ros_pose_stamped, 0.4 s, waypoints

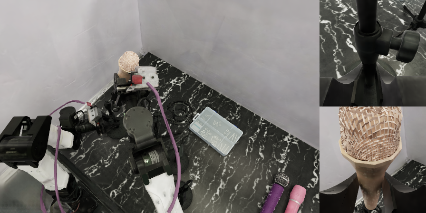R 356 283 421, 60 78 18, 79 -53 -31, 33. L 320 365 68, 83 -54 -12, -54 -84 1, 14. Camera 149 -3 853, 39 29 -87, 61 -79 0
right_pose: {position: {x: 0.3561, y: 0.2829, z: 0.4209}, orientation: {x: -0.611, y: -0.188, z: -0.627, w: 0.445}}
right_gripper: {position: 0.0334}
left_pose: {position: {x: 0.3197, y: 0.3647, z: 0.0675}, orientation: {x: 0.717, y: -0.209, z: 0.637, w: 0.191}}
left_gripper: {position: 0.0135}

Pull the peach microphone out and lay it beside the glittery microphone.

right_pose: {position: {x: 0.3640, y: 0.2750, z: 0.4341}, orientation: {x: -0.598, y: -0.173, z: -0.647, w: 0.441}}
right_gripper: {position: 0.0000}
left_pose: {position: {x: 0.3201, y: 0.3650, z: 0.0693}, orientation: {x: 0.715, y: -0.211, z: 0.639, w: 0.189}}
left_gripper: {position: 0.0481}
